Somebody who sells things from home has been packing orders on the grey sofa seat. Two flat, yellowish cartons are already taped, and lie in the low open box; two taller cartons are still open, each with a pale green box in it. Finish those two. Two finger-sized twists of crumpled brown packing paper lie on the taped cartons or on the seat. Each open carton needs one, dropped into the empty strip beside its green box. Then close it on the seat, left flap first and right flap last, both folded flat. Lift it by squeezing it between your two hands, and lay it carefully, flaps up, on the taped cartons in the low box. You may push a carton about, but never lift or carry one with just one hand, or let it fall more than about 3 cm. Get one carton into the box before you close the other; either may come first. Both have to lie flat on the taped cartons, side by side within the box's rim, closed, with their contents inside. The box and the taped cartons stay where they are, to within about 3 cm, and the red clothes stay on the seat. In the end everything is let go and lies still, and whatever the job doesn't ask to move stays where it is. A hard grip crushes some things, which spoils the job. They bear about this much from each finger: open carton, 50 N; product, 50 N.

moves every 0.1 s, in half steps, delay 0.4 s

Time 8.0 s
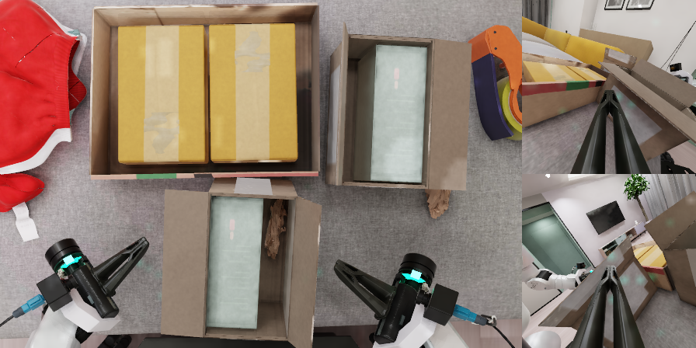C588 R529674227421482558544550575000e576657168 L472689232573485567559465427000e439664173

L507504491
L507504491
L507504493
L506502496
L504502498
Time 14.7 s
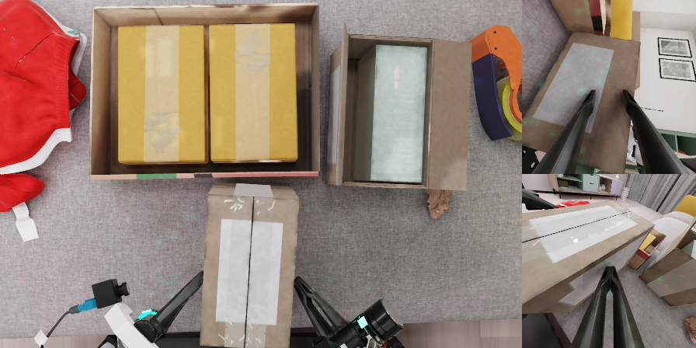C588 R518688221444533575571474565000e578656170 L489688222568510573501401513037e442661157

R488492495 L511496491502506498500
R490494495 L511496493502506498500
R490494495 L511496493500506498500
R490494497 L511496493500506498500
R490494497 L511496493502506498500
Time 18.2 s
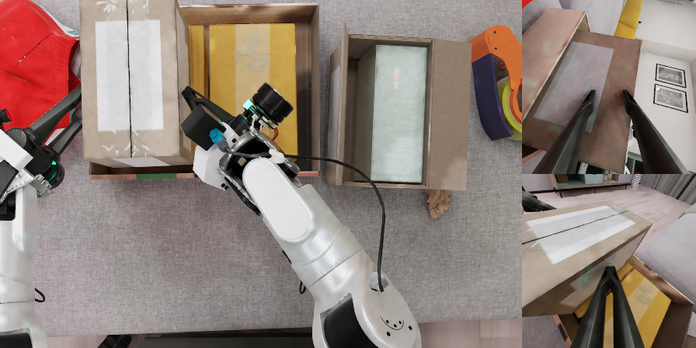C588 R484677279439545566567483573000e533647215 L455678277563519575497404527037e438657201

R504496498 L488498499
R506500500e515496507 L486498499
Re510496505 L492498499
L496498500
hold
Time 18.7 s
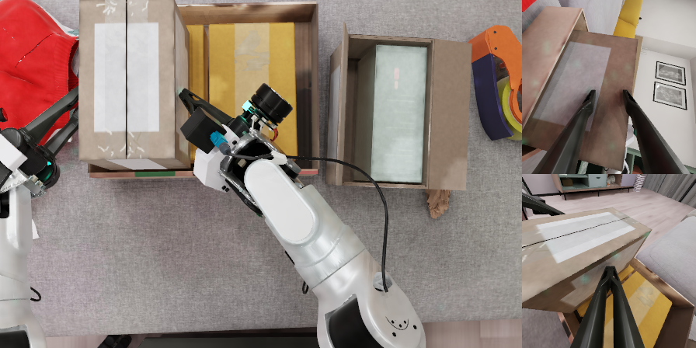C588 R483676278437543564565484575000e534647215 L453677277565518574497404527037e438656202

hold
hold
hold
hold
R513506483500514502514 L487496491
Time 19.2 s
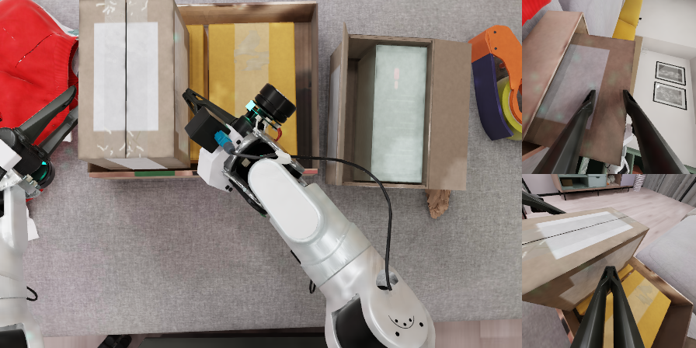C588 R484676278437544564565484575000e537648214 L452677277565518573497404527037e437655201

R525514466500530504506 L479492484
R553528437497546506505 L477490446515506513487
R571534418495556508500 L478488409532512527487
R585538415493550509507 L490496406537512539478
R590534420493542507506 L505494417540512545484
R597532430492538505508 L527494434538512549482
R599530434492534505505e544522406 L542498448534510551490
R607528441494532502506e540514402 L553494459533510553500
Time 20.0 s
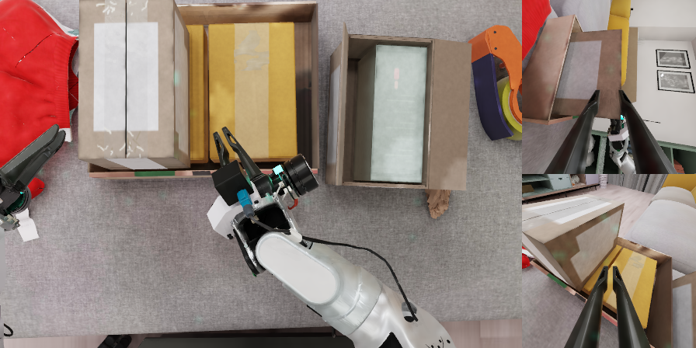C588 R497680265462541583588489546007e548660202 L447674264567515573512401509021e430656189

R610532445492530503500 L559492465531510556500
R613530455494528502507 L559494465526512552500
R615530462492528503505 L555494465524512548500
R618530476492530501507e511490435 L534496477514508529500
R617530488494532502505e496496446 L515498489505504510500
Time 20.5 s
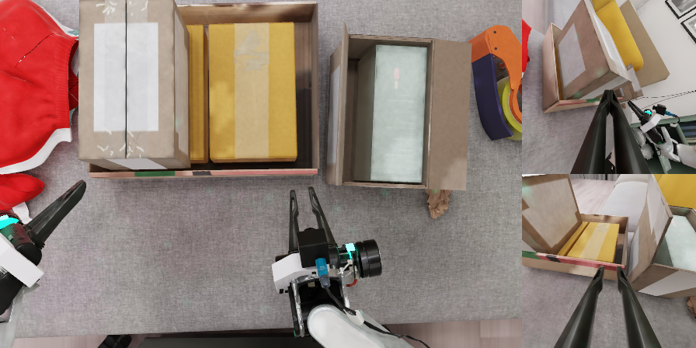C588 R523687248489544589599495514018e561665181 L457672249565522572556422474000e426655174

R616534500492536505507 L506500496
R612532515492536503505
R603530534494536502508
R594528546496536504506e474518548
R551528538498520502500e467518541
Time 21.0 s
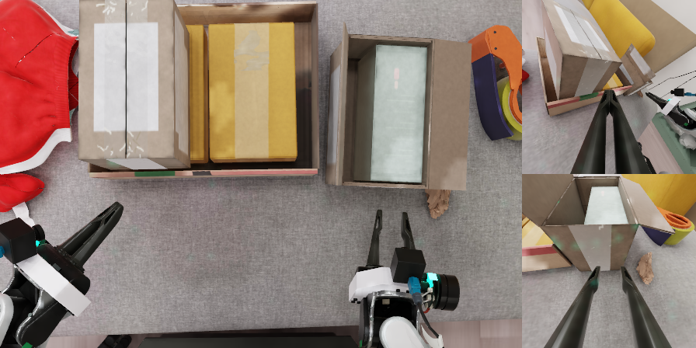C588 R554694242512549586599498487028e567663167 L466671244563531572573445459000e426654170

R512534523
R499520512
R498504504
hold
hold
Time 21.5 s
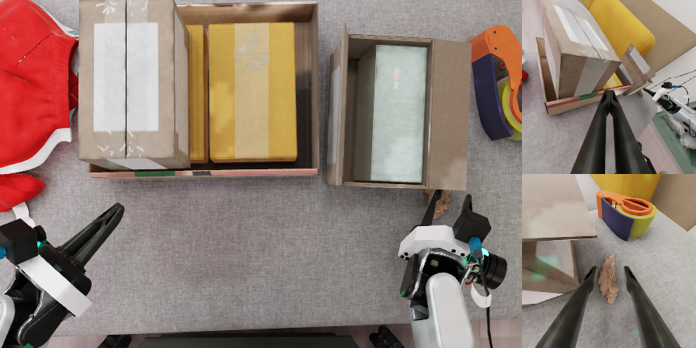C588 R575703250532554578593499462036e564665174 L466671244563531572573445459000e426654170

R496512500
R492524499
R494534499
R496540500
R498530502500500502485
R498516502500500502485
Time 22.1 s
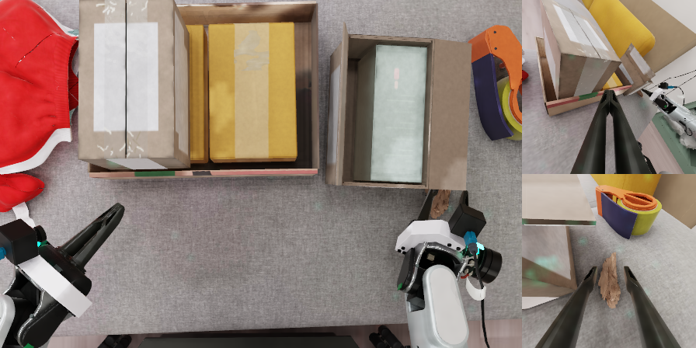C588 R575706251533553578592499462036e562666177 L466671243563531572573445459000e426654170

R500506500500500500480
R500502500500500500488
R500502500500500500492
R500500500500500500492
R500500500500500500492
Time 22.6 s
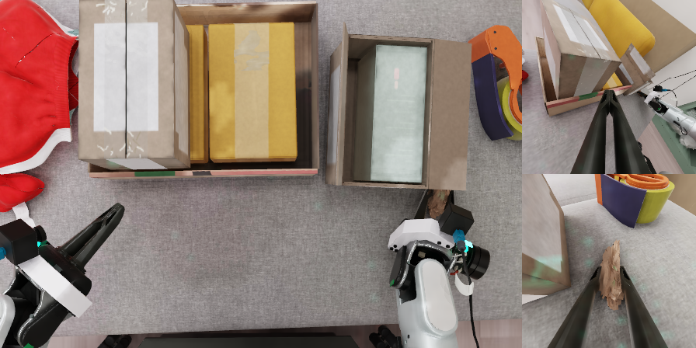C588 R574713251532554578593500462021e559667180 L466671243563531572573445459000e426654170

hold
R500480500
R500460500
R489456491490508505490
R477458484481516512490
R459446465484516519490
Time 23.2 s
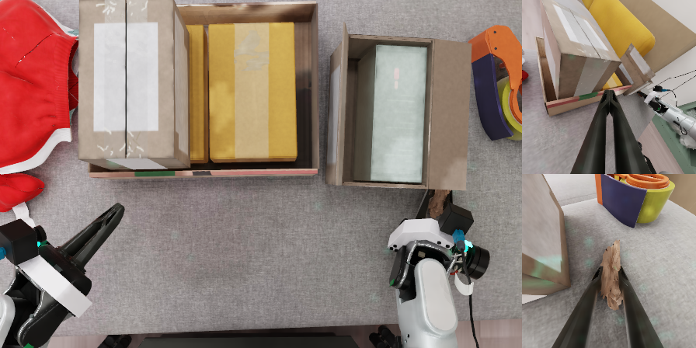C588 R574712251532554578592500462019e559667180 L466671243563531572573445459000e426654170

R449436444486514523490
R449430438500502522490e480498431
R455424442516492521490e479492421
R460432459520484518490
R462438477521480516490
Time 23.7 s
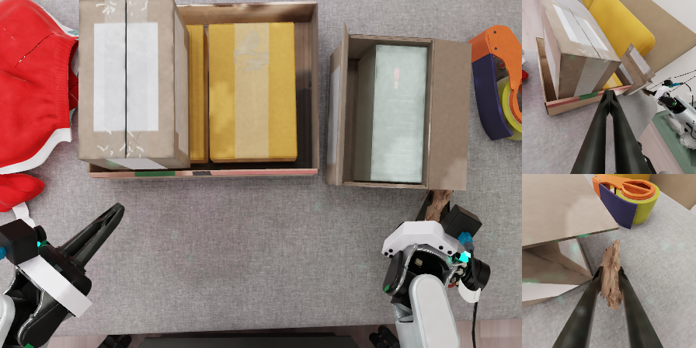C588 R569701247534564569588504453019e562666174 L466671243563531572573445459000e426654170

R458446505523478516490
R456454528521476514490e471512508
R458466554517478515490e463522539
R462478569513482515490
R458486594511480513490
